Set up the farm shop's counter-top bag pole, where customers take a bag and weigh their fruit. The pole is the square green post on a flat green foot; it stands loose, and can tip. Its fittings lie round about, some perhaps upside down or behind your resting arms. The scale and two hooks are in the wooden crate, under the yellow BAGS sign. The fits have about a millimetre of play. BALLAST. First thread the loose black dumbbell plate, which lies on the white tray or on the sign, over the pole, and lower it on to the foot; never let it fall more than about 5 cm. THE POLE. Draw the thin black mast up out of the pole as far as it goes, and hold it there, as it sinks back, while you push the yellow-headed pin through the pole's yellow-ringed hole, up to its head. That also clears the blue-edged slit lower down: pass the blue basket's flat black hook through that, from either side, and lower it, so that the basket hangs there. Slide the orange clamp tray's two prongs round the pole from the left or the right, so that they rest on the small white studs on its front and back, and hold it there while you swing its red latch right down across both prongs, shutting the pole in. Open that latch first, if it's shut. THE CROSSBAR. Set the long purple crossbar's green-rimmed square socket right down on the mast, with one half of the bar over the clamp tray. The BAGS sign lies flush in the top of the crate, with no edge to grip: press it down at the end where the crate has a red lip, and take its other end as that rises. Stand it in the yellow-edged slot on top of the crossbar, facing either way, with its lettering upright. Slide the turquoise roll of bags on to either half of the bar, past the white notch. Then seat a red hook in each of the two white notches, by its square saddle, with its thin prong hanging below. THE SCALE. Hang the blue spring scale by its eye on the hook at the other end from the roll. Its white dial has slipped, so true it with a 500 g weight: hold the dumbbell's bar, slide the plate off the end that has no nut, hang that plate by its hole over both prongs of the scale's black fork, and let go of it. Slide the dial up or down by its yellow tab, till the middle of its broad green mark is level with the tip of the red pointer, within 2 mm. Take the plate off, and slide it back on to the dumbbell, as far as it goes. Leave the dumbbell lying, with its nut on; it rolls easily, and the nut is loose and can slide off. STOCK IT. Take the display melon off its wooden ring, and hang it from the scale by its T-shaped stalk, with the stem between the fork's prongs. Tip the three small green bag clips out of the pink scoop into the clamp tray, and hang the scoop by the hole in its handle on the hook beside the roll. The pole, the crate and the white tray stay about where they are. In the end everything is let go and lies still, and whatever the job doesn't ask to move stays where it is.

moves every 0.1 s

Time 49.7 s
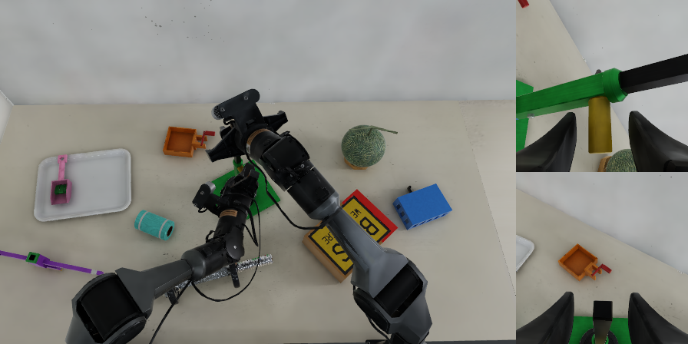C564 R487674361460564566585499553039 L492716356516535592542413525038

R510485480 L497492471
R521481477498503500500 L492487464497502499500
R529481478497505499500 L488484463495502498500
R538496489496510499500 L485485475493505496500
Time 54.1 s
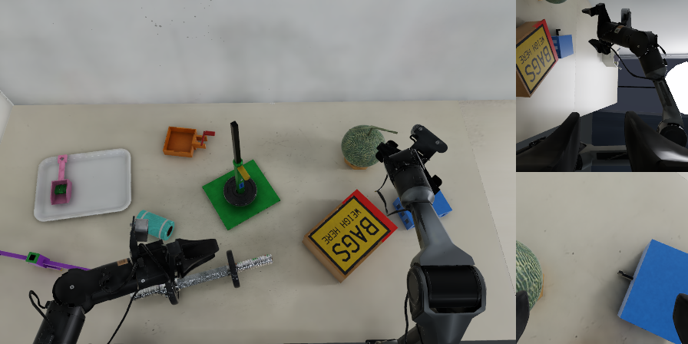C564 R595724361539584537569500427104 L481678299589525538525403505032

R530525491498512500500
R535530489498515501500
R537533486497516501500
R536534484497517501500
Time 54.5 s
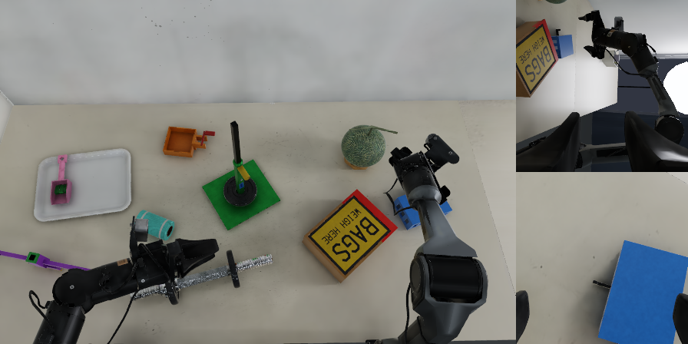C564 R605732358543585530557500418104 L481678299589525538525403505032

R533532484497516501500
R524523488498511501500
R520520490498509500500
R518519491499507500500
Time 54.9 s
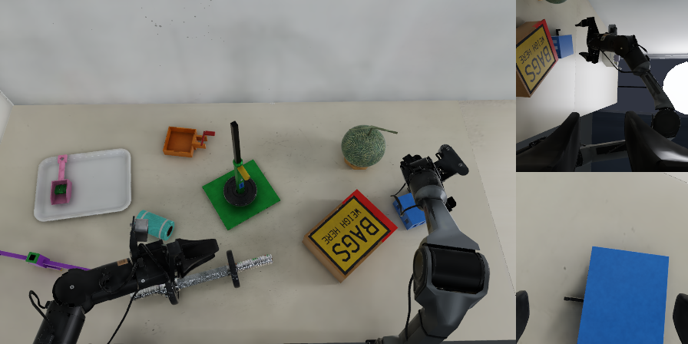C564 R612738355546586524546500411104 L481678299589525538525403505032

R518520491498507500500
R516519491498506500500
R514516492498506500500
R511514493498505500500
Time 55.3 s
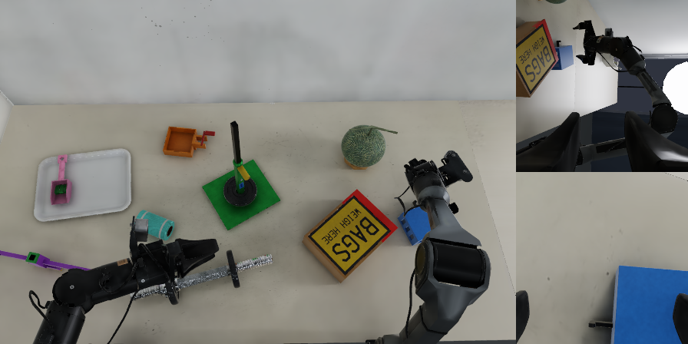C564 R616743354546586521540500408104 L481678299589525538525403505032

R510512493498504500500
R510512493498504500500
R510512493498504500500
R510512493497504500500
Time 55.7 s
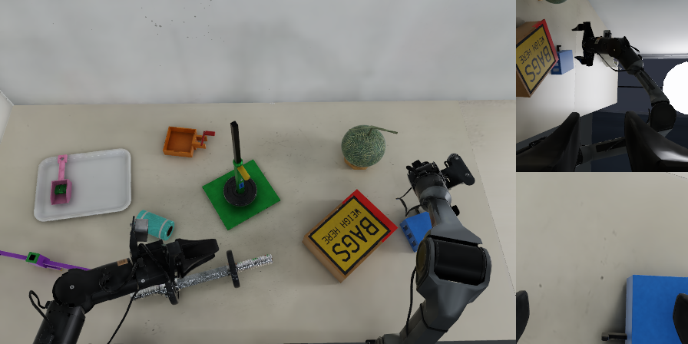C564 R618745353547586519537501407104 L481678299589525538525403505032

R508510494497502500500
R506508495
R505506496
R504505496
